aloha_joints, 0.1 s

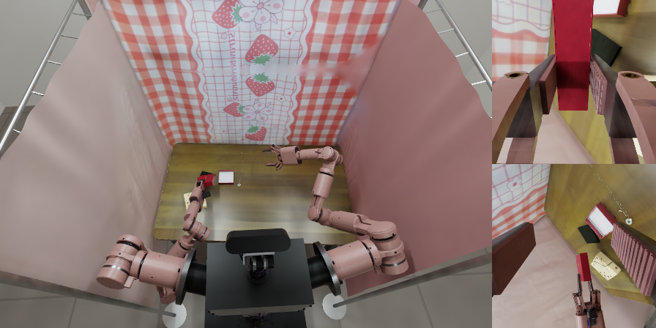R joints -53 108 130 -93 27 102 49, 541 -91 209, 36 72 -59, -65 -26 -71, 64. L joints -77 -112 145 -126 61 81 44, 453 231 131, 83 -7 -55, -56 -12 -82, 25. Camera -191 27 1330, 53 -1 -85, -5 -100 -1
[-1.346, -1.957, 2.528, -2.202, 1.065, 1.408, 0.776, 0.31, -0.933, 1.890, 2.264, -1.618, 0.464, 1.779, 0.849, 0.79]

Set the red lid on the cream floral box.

[-1.220, -1.969, 2.609, -2.152, 1.299, 1.445, 0.672, 0.25, -0.935, 1.895, 2.258, -1.622, 0.460, 1.775, 0.849, 0.80]
